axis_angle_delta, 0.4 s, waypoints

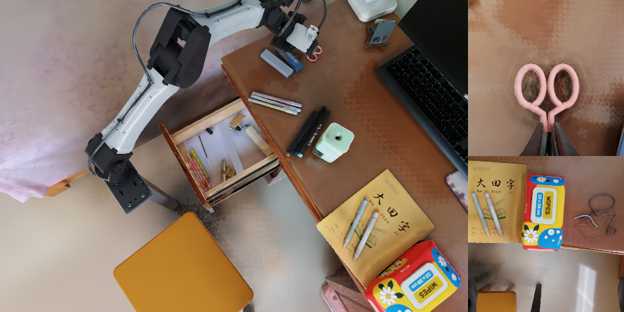R 275 -350 331, 52 0 -86, 2 -100 1, 98. L 632 303 25, 53 -42 -74, -85 -27 -46, 7. Camera 137 -5 786, 16 21 -96, 79 -61 0

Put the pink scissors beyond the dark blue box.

right position: 0.0 0.0 0.0; rotation: -0.01 -0.98 0.20 0.1; gripper: 9.8
left position: 0.0 0.0 0.0; rotation: 0.34 -0.65 0.68 0.3; gripper: 2.0
